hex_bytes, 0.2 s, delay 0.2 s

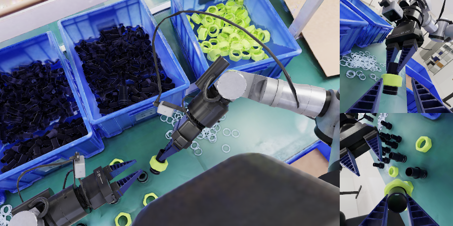R -22 692 152, -68 54 -49, 13 75 65, 29. L -94 665 114, 83 2 56, 44 -63 -64, 48. Camera 862, 0 92 38, 100 0 0

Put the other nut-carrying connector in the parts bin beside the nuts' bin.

88379F75A95E928A29FFF8058007FC8008008008B5
